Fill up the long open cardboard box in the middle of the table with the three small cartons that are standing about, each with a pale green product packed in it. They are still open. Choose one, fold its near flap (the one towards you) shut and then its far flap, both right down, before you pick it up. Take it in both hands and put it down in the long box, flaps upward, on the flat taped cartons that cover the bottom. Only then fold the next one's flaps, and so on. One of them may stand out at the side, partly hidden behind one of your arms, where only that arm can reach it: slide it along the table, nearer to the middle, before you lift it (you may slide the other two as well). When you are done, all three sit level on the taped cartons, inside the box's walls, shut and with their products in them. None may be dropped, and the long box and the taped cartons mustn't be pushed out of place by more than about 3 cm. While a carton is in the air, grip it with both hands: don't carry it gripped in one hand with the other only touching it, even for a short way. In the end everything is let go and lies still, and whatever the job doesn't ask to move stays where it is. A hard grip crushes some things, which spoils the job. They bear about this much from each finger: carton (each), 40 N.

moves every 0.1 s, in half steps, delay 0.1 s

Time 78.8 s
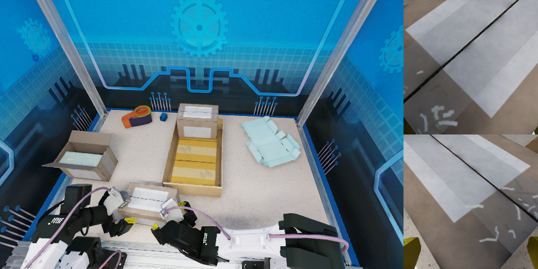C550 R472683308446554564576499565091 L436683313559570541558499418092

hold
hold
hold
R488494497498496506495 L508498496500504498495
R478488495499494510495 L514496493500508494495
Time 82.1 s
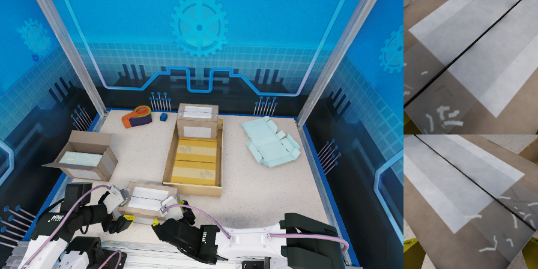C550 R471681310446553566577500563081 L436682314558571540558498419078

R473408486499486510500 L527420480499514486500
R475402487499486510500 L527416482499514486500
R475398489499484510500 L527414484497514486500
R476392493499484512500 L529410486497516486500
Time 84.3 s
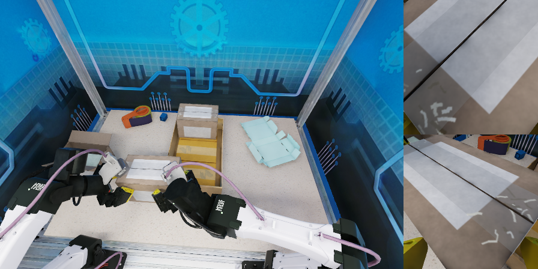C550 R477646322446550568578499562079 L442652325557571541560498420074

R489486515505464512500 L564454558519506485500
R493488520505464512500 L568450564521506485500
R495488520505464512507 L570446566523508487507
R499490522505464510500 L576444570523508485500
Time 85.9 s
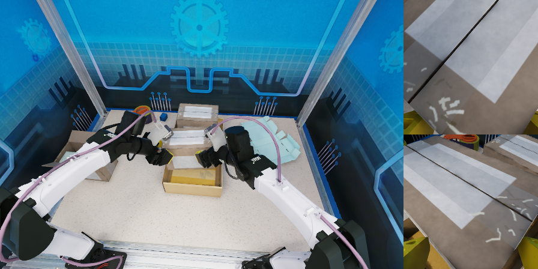C550 R507649360444551565575498566075 L470655360557573538560495420064

R480496541508468508507 L564462570523506487500
R478496537509468510500 L562462566523506487507
R474494528509470510500 L557458557521506487500
R467494520509470510500 L551458545521506487500
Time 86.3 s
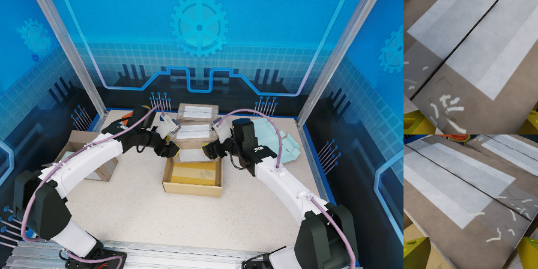C550 R512652370445552565575498566074 L475657369557573539561495421061

R463494514507472510507 L546458539521506489507
R461496510507472510500 L542460536521506489500
R460496506507474510500 L542460532519506487500
R460494502507474510500 L542462530519508487507
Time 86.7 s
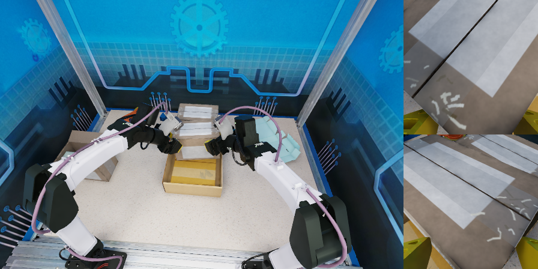C550 R514653374445553565575498566072 L476658373556573540561496421059

R460492504507474510500 L540458530519508487500
R460490506507474510500 L540456530521508487500
R458492506507474512507 L540458530521508487500
R458492501507474512500 L538458526519508487507
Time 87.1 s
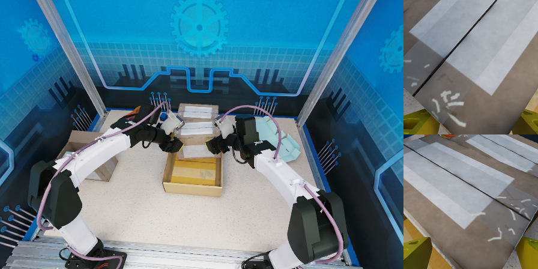C550 R515655376446553565576498565072 L477659375556573539561496421057

R456490495507474512500 L537458522519508487500
R453486491507472512500 L535454520519508487500
R453486489507472512500 L535454518519508487500
R453486489507472512500 L535454518519508487500
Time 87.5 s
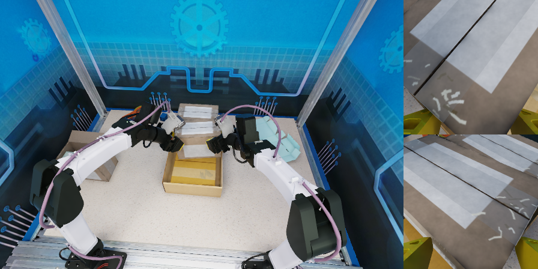C550 R516655378446553565576498565070 L478660376556573539561496421055

R453486489507472512500 L535454516519508487507
R453488487505472510500 L533456514519508487500
R455490483503474510500 L535460512517508487500
R455492479501474510500 L535460510517510487500
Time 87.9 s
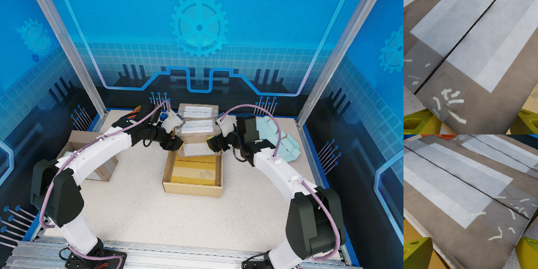C550 R515655379445552566575496565070 L477659377555573541562497422054

R455494477501474510500 L535462508515510487500
R455494477501476510500 L535462508515510487500
R449500483503486512500 L529474508517520487500
R443508487505496514500 L525486509521530485500
R433522478505498514500 L515500509519532485500
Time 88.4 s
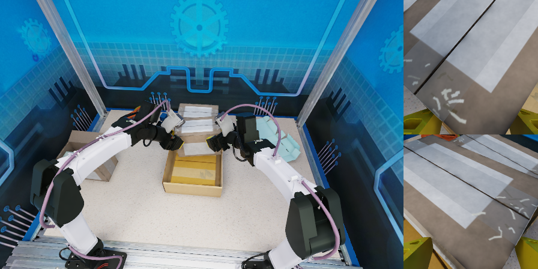C550 R515654380446550567576495565070 L477658378556572542562498421054

R426542464499498514500 L510520501513532487500
R435550454495492510500 L521532491507528490500
R447548451495484510500 L533530486507522488500
R455544453497480510500 L541524484509518485500
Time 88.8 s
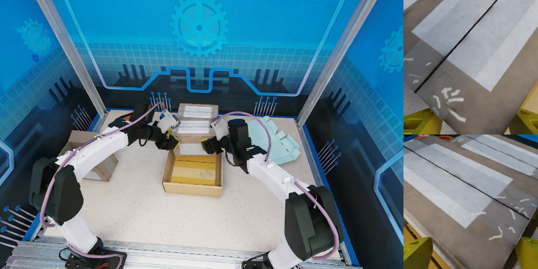C550 R511658380449548572580494560070 L473661380558571541558500418054

R455538453497478510500 L543522481509516485507
R457536454494480508507 L539518480507514488500
R457530454492480508500 L533520478506512492500
R457532452490478509500 L529522474502512494500
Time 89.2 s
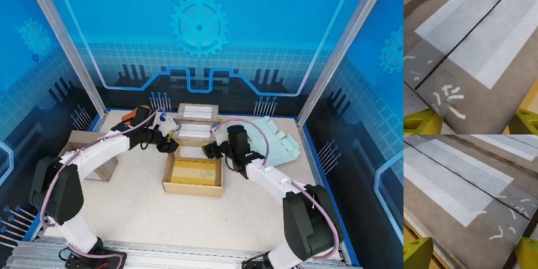C550 R512664378451548573581494558069 L474666380560569541556500417053

R457536450488478507500 L526526470500512496500
R459540448486478507500 L524530469496510496500
R461544448484480505500 L524534469496510498500
R463550446482480505500 L522540467494510498500
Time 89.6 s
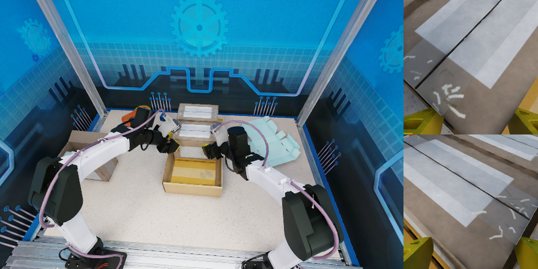C550 R512664378451546574581494558069 L474666381561568542556501417053

R465554444480480503500 L520544465492510500500
R463552444480480503500 L520542465490508501500
R463550444478480503500 L520542465490508501500
R463550444478480503500 L520540465490510501500
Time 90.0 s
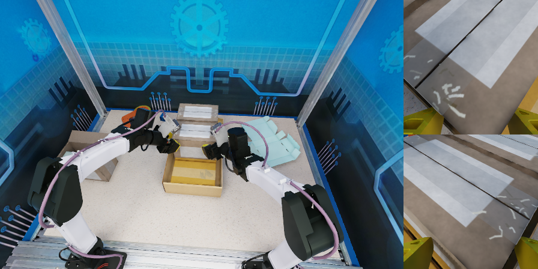C550 R512665378451546575582493557069 L474666381561567543556502417053

R463550444478480503500 L520540465490510501500
R463550444478480503500 L520540465490510501500
R463550444478480503500 L520540465490508501500
R463550444478480503500 L520540465490508501500
R463550444478480503500 L520540465490508501500
R477540457484484503514 L508534471492506500514
R494530468490490501506 L497526480496504500506
R509520481494496500511 L485518489498502500510
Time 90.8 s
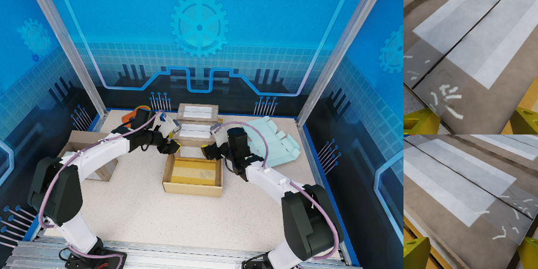C550 R512665378451546574581493558074 L474666380561567543556502417058

R528510496500502500506 L472508498500498500506
R541498484500502500513 L457498489500498502530
R554492469498502498508 L443490477500498504525
R548500437494512498500 L424494470492490508513
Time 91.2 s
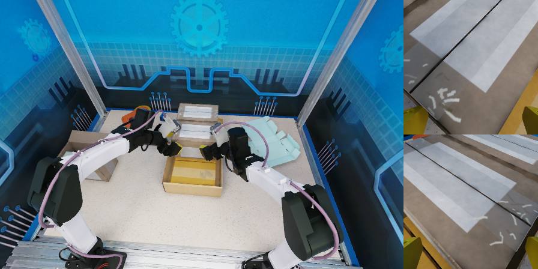C550 R513664378450544574581493559090 L474666380564565541554501416086

R533508410488518497500 L414504461485484513500
R520530393482526497500 L411524455475478518500
R515540419480524495500 L427540456475482518500
R515550423478526495482 L423548456471478520492
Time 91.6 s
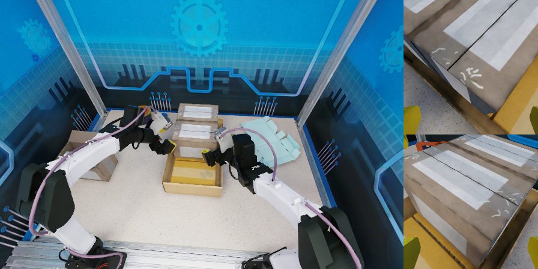C550 R514658367452540578583492556092 L467660380562564544557501418092

R515554423478528495482 L413548459469474520492
R506556403478528495490 L399544460467468522495
R514546425480524495500 L412538463473472522500
R518542431482526495483 L410536465473470522489
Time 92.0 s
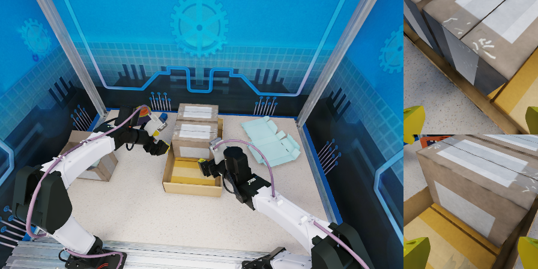C550 R509660356455543579585495552075 L460662378558570543562497421085

R518548429484528493483 L408532467471468522489
R507554409481528491491 L394528470471464524494
R516550429483524491500 L410520473475468522500
R526548436485528491483 L412510473479468521488
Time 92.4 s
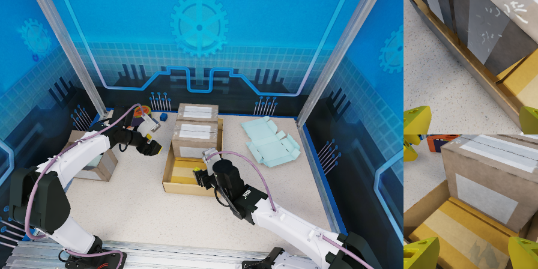C550 R503660345458544579587497548059 L452665377551576541569493428074

R528552432487530491483 L410506473477468519489
R519556415487528491491 L396506474475464522494
R526550436487524489500 L410506473479470519500
R535548444489528489483 L412512469477470521488
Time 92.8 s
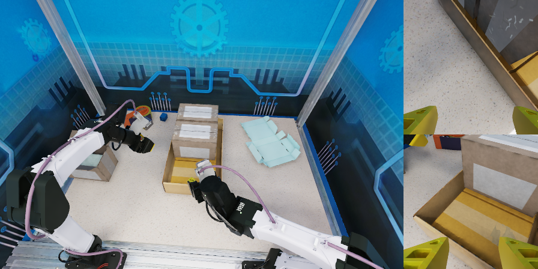C550 R498661334460545580589500545042 L443664377544579542576492436063

R534548440491528488483 L410514465475468522488
R521546421493524488491 L398510468473464522494
R531542444495522488500 L412512469477468519500
R537540452497524486484 L412518467475468520488
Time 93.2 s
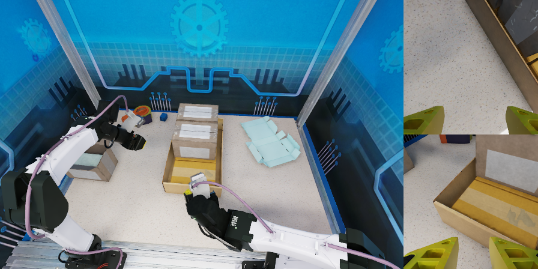C550 R494663322461546580590502543026 L435663378537583543583492444052

R533540448499524486484 L410524463471468520488
R520542431499520486492 L398520464469464522493
R525534452501518486500 L414522467471470520500
R528528460503520488495 L416534463467470520492
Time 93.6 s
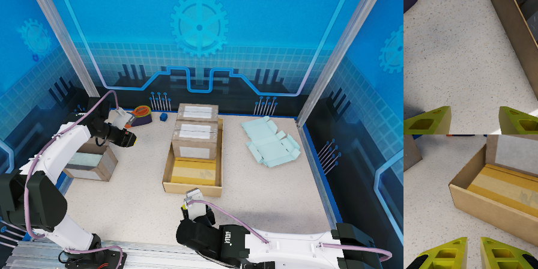C550 R491666312462547580591503541011 L427661378531585543587493452040

R527524456505520488495 L414542461465468520492
R514526439507516488500 L401542460463464520500
R526524460507516486500 L416538461467470520500
R532524466511518485500 L417540459465470518500
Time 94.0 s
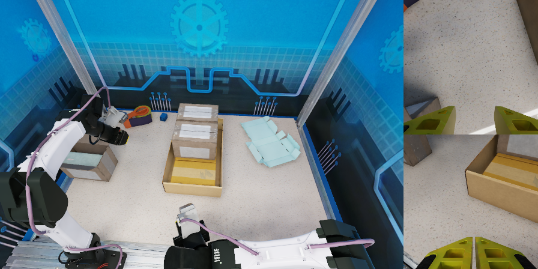C550 R486668299461548579591506541002 L417661378522588541593494463032

R532520466513518487500 L417542459465468518500
R523520457515514487500 L411542459463466518500
R530518472515514485500 L421540457465470518500
R537512488517516485500 L435538456467476516500
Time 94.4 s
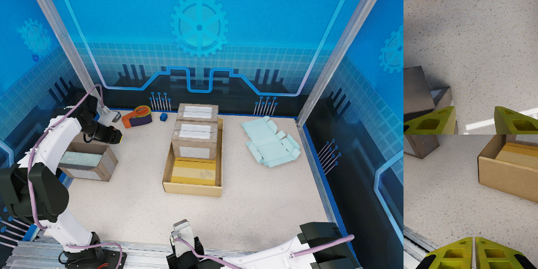C550 R482671289461548579591508540002 L410662379516591538596494473032

R540508496517516485500 L445538453469480516500
R538508494519512485500 L447538455471480514500
R538508500519510483500 L449536455471480514500
R538506504521510483500 L451534457473482514500
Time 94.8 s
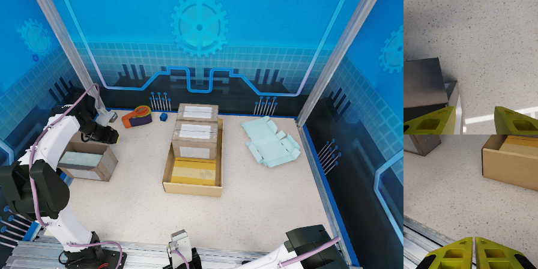C550 R481673283463548579592509537002 L406663379513593535597495478032

R537502508521510483500 L455532457473484514500
R537500508521508483500 L457532456473484514500
R537500510521508483500 L457532456473484514500
R537500510521506483500 L455532457475484514500
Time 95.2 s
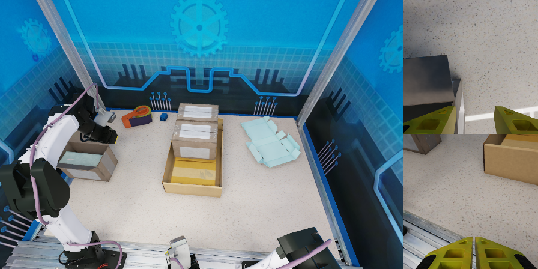C550 R481674280464548580593510536002 L404664379511593534598495481032

R537498514523506481500 L457532454475484512500
R539498520523506481500 L459530454475486512500
R538496526523506481500 L463530456475486512500
R538494526521504481500 L467530456475488512500
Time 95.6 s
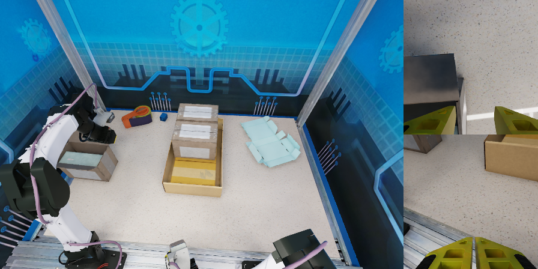C550 R480674278464548580593511535002 L403664379510594534598495482032

R538494526521504479500 L467528456475488512500
R538494526521504479500 L467528456475488512500
R535496524521504479500 L472524460479490511500
R531498520517504481500 L480518467483492509500
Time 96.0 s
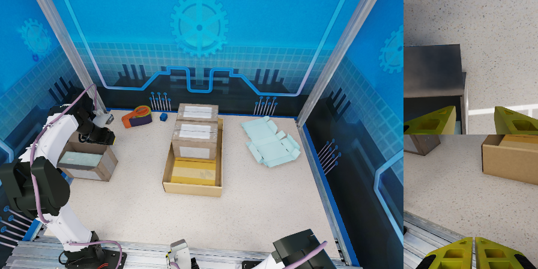C550 R481674279465546582593509535002 L401666377508595530599497485032

R527502516513502483500 L489512477488496505500
R521502511507502488500 L495510484492498502500
R516504507503500490500 L497506490
R512504505502500492500 L502506496
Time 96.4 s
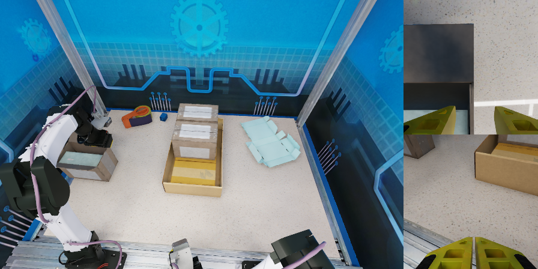C550 R484673281468543585594502534002 L399667374504597525599499488032

R506504504 L502506498
R504504502 L502504500
R502504500 L502504500
R502504500 L502504500
